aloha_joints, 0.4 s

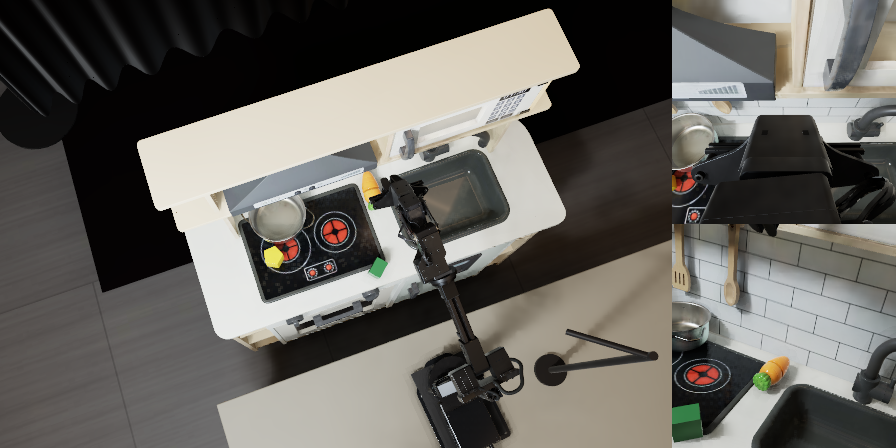R joints 2 -7 -20 -4 66 7, 363 3 333, 78 -4 -62, -7 -100 -2, 6. Camera 65 238 1425, 24 -10 -97, -41 -91 0
[0.036, -0.118, -0.356, -0.077, 1.156, 0.116, 0.11]

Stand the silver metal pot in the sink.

[0.154, -0.118, -0.211, -0.132, 1.111, 0.249, 0.34]
